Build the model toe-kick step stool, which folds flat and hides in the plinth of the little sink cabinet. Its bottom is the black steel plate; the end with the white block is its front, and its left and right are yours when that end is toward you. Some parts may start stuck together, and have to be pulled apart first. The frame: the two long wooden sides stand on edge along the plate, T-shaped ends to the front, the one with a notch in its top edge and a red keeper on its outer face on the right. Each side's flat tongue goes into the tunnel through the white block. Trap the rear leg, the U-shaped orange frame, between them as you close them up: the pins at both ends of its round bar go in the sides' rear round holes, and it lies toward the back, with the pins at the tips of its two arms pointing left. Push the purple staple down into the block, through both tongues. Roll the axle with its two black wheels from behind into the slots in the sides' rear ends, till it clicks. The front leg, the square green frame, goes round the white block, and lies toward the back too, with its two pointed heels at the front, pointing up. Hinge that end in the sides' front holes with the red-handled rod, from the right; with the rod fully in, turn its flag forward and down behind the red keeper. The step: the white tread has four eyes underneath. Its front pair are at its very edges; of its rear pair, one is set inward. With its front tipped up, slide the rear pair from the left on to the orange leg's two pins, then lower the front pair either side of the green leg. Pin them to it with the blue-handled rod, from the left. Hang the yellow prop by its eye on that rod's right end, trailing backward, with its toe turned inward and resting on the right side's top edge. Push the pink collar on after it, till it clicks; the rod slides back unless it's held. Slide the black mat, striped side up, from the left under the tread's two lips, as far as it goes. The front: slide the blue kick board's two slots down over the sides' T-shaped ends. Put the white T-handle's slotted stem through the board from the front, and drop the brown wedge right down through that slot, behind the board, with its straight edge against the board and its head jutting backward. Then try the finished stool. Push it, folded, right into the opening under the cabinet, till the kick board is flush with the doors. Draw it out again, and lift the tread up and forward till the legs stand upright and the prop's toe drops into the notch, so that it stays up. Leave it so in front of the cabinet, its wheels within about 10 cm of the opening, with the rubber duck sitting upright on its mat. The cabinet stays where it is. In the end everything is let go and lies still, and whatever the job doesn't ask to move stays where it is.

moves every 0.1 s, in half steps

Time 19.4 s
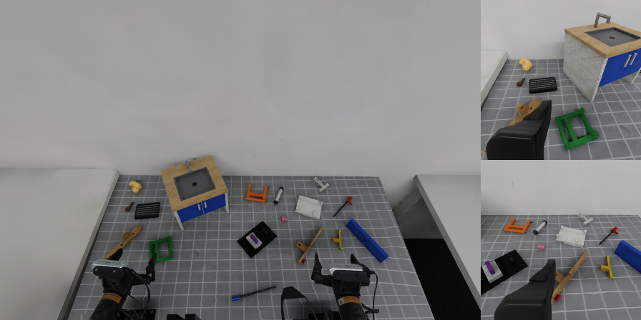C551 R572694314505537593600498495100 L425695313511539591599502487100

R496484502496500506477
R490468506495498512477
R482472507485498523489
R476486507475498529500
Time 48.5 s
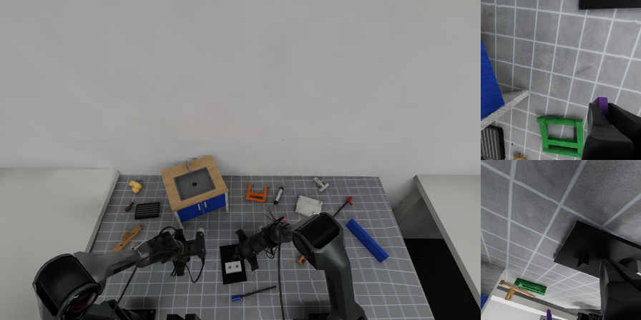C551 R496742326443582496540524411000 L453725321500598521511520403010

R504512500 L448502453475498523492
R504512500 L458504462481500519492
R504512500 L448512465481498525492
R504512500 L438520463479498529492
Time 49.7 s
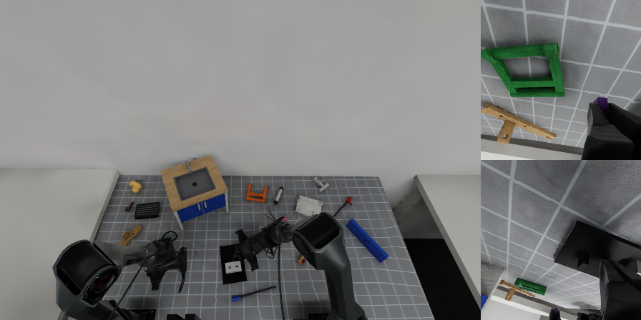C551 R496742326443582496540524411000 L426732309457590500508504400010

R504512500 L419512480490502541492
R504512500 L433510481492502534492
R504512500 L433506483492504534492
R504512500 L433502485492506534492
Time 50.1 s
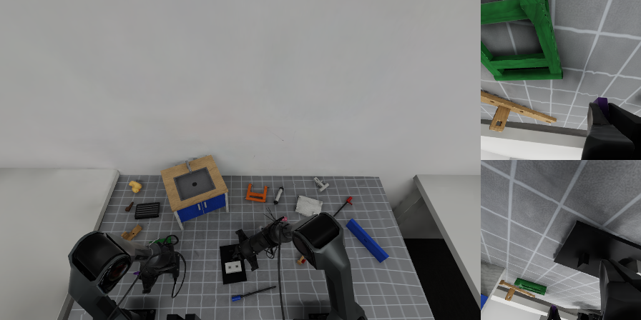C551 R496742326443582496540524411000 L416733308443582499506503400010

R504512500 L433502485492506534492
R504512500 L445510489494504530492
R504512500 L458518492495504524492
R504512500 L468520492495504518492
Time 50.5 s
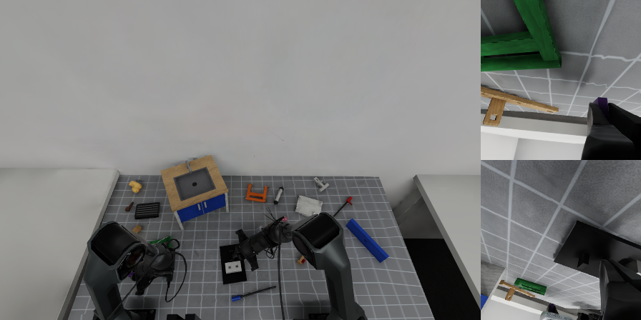C551 R496742326443582496540524411000 L409735307432573500502502400010

R504512500 L474518493497502514492
R504512500 L484514493496502508492
R504512500 L490514493496500506492
R504512500 L492516492496500504492
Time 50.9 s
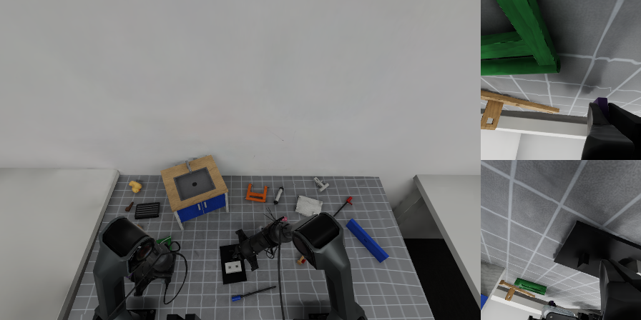C551 R496742326443582496540524411000 L407737307429571500502502400010

R504512500 L494520492
R504512500 L494520494
R504512500 L494518494
R504512500 L494512494
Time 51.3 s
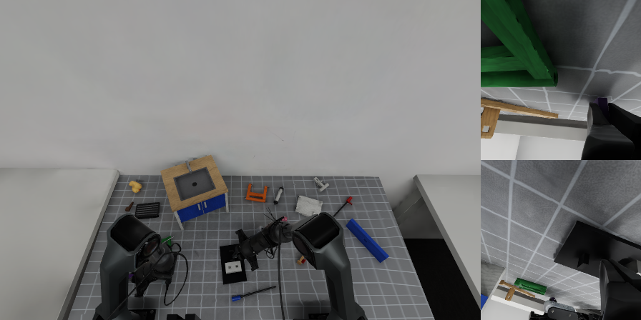C551 R496742326443582496540524411000 L407740307429571500502502400010

R504512500 L496506494
R504512500 L496504494
R504512500 L496504494
R504512500 L496504494
R504512500 L496504494
R504512500 L496504494
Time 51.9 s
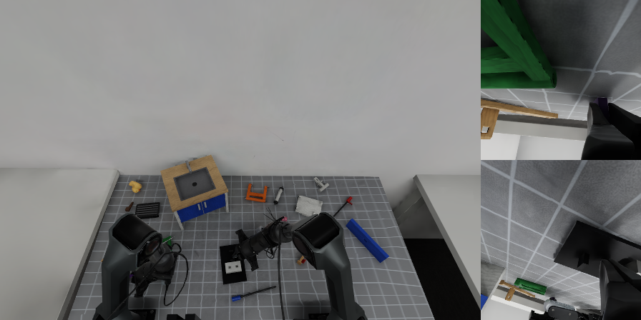C551 R496742326443582496540524411000 L406740307429570500501501400010

R504512500 L498504496
R504512500 L500504496
R504512500 L502504498
R504512500 L502504498
R504512500 L502504498
R504512500 L502504498
R504512500 L502504498
R504512500 L502504498
R504512500 L502504498
R504512500 L502504498
R504498500 L502504498498500498514
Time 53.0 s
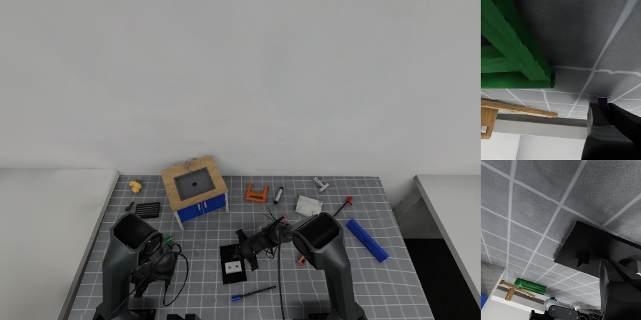C551 R496742326443582496540524411000 L406740306428569500501501400011

R504484500 L502504498498500498514
R504470502 L516490497498500498510
R504458504 L526472501
R499458518 L534460502
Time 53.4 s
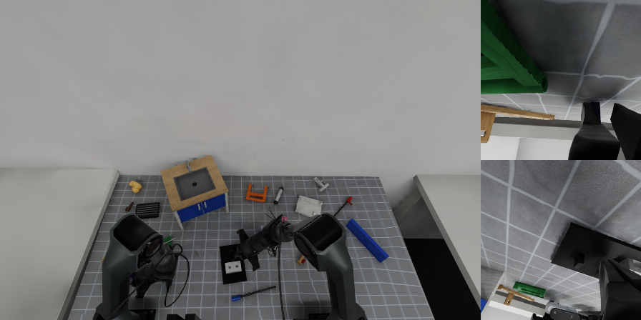C551 R498741326447584496539520410000 L408739305429570498501498400022

R494462534 L536454504
R490468545 L520452507502496496522
R490472547 L502450508501492490522
R492484536 L480438507505488478510
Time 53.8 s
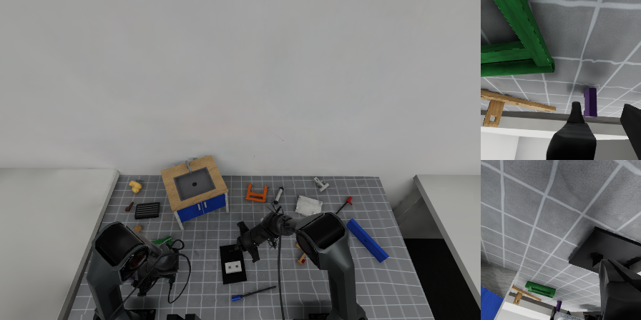C551 R498738333446584497539522410000 L411733306433574497504499400043

R493492526 L466424506507486472500
R493492516 L468436500505488478500
R490494508 L461438486505492480500
R490496504 L457434476509492478500
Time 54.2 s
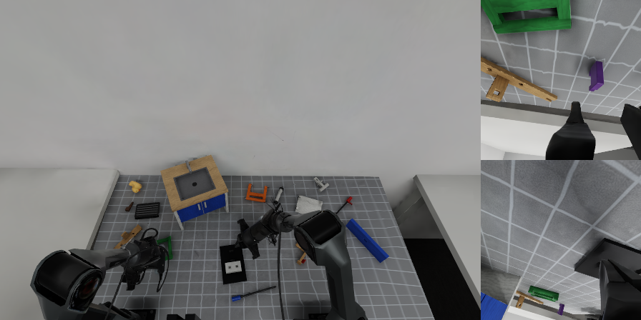C551 R498740335447585497539521410000 L406723307446584497511504401044

R490494504 L459438476511494479500
R490494504 L458438466515496483500
R488494507 L458436458519496485500
R488494507 L462438456521498487500
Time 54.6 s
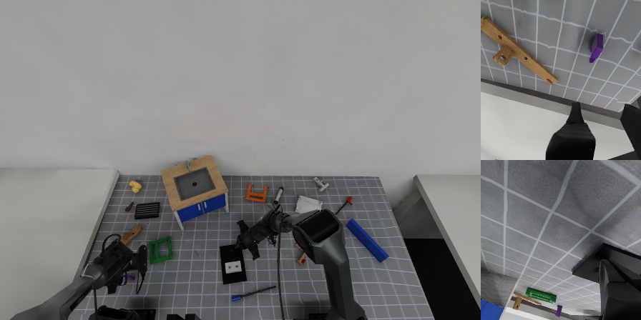C551 R498742335446584496540521411000 L399713303455589506515514402044

R490500506 L465440448524500493500
R492506506 L471442441528504499500
R494508504 L477452445524504501500
R496506502 L488472463514504501500
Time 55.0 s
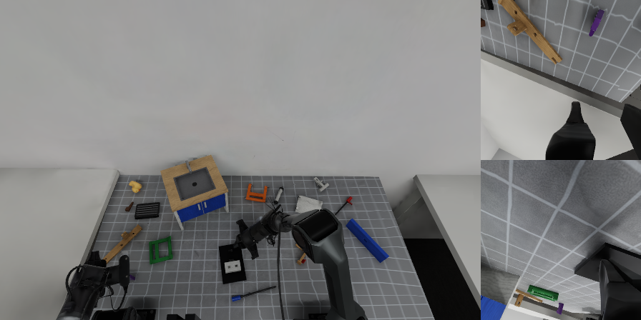C551 R497742336444583496540523411000 L393704296456588520515529405044

R500506500 L499488482
R500506500 L504496492
R500506500 L504498496
R500506500 L504498496
